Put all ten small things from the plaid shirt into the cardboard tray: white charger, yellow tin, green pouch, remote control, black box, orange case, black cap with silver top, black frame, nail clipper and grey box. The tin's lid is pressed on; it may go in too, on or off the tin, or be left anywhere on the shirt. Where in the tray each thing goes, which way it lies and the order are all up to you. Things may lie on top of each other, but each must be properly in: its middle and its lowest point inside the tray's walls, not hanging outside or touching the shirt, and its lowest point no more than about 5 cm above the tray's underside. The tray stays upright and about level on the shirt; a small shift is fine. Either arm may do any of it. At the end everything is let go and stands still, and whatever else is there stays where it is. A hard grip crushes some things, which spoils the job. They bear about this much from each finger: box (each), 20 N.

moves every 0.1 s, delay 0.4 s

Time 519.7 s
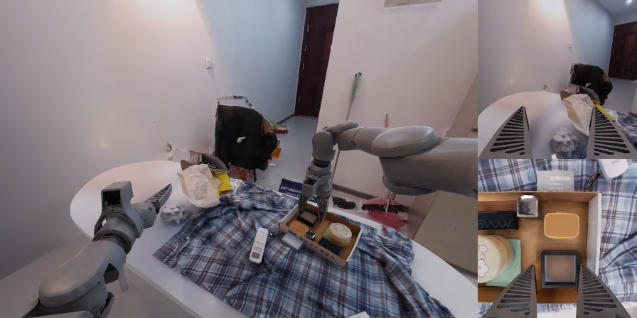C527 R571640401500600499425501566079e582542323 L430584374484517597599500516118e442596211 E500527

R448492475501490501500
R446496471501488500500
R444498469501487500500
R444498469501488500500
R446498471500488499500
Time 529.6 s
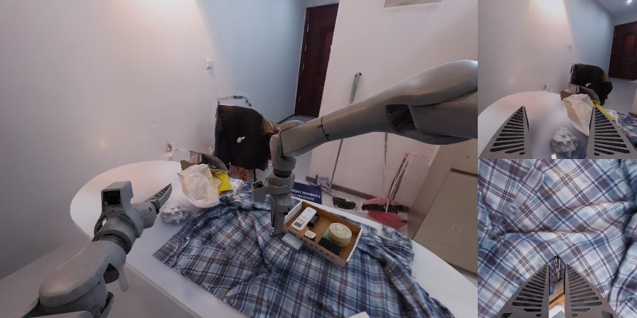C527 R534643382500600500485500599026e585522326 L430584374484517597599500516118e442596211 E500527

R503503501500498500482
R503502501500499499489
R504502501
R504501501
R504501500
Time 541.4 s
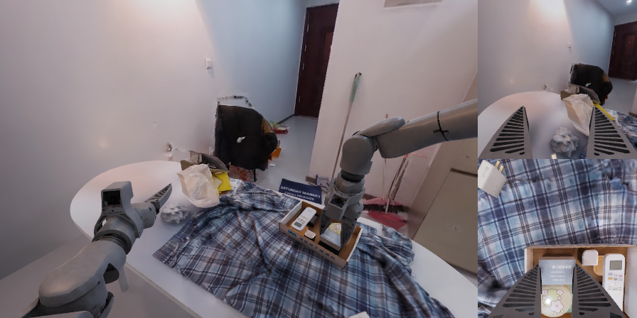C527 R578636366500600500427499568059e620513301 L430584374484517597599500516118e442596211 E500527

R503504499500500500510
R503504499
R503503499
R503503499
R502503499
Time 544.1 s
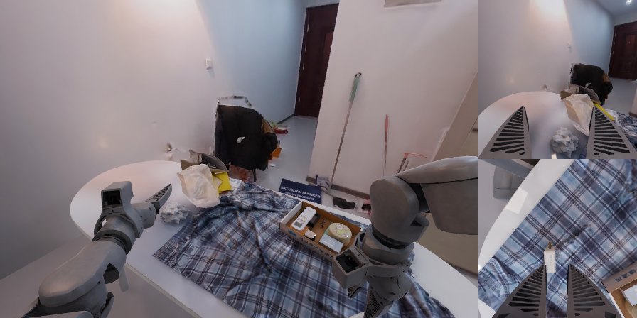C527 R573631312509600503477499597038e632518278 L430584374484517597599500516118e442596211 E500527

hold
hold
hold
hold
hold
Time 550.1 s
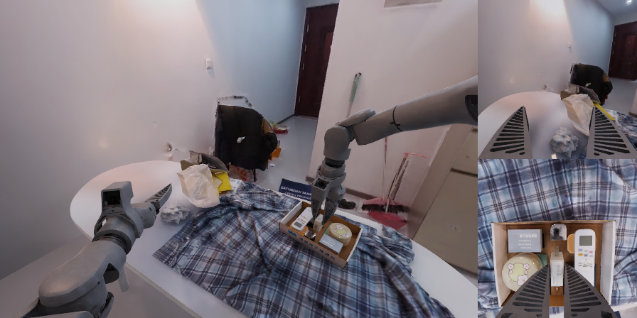C527 R575635386501600501427500568023e607517314 L430584374484517597599500516118e442596211 E500527

R501501502501500500507
R501501502
R502500502
R502500502
hold
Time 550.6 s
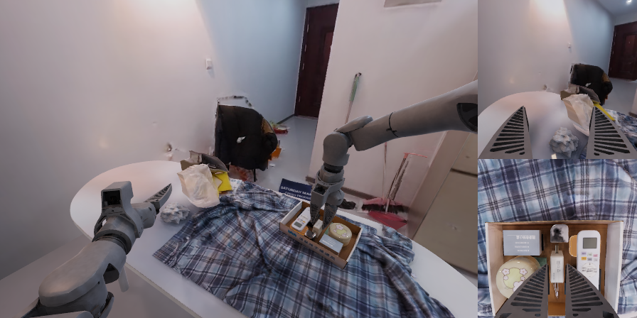C527 R575638386501600501427500568030e607519315 L430584374484517597599500516118e442596211 E500527

hold
hold
hold
hold
R500492500
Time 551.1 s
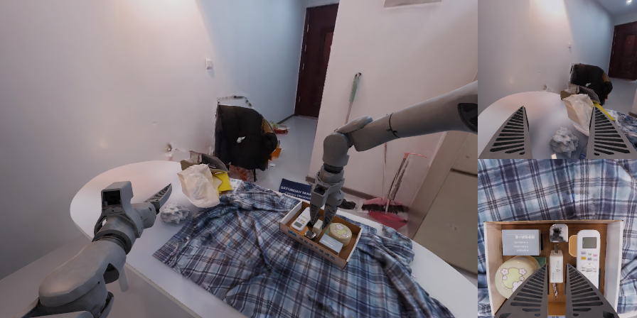C527 R576638386501600502427500568031e607518314 L430584374484517597599500516118e442596211 E500527

R500485500
R500470500
R498460499
R497454498500500501540
R497454496500500501540
R497463495500500501540
R497473496500500501534
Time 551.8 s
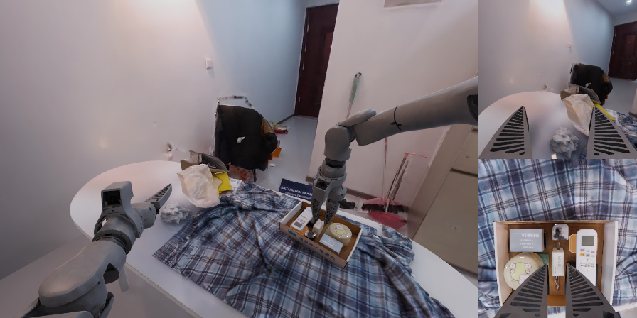C527 R576629386502600502427501568031e608514313 L430584374484517597599500516118e442596211 E500527

R498486498500500500524
R498494499500500500510e498491499
R498498499e498494500
R499498499
R498499499
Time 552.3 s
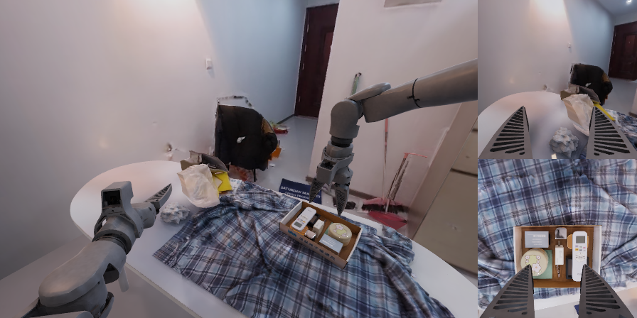C527 R576614384502600502427500568098e610507310 L430584374484517597599500516118e442596211 E500527

R498500499
hold
hold
hold
hold
hold
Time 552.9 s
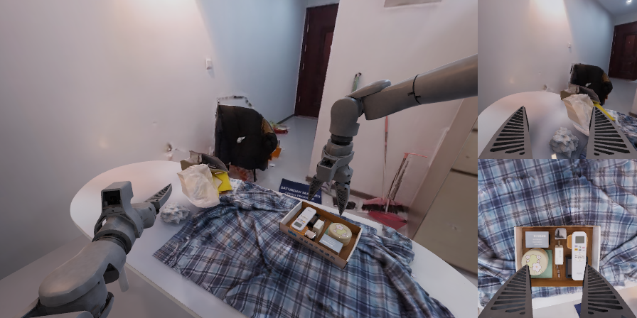C527 R576613384502600502427500568099e610505310 L430584374484517597599500516118e442596211 E500527

hold
hold
hold
hold
hold
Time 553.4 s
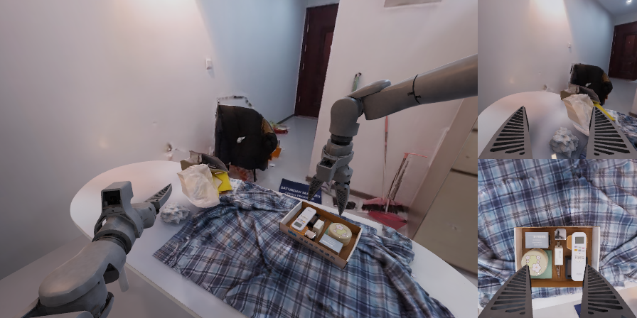C527 R575613384502600501427500568099e610505310 L430584374484517597599500516118e442596211 E500527

hold
hold
hold
hold
hold
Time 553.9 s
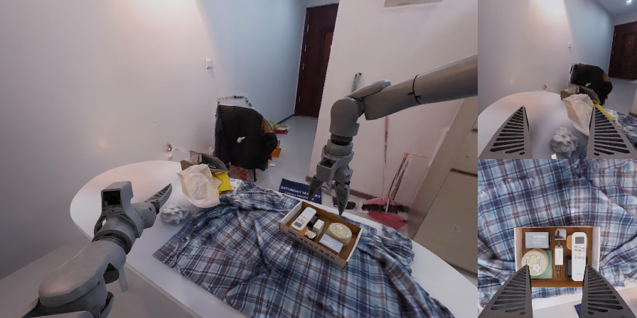C527 R575613384502600501427500568099e610505310 L430584374484517597599500516118e442596211 E500527

done
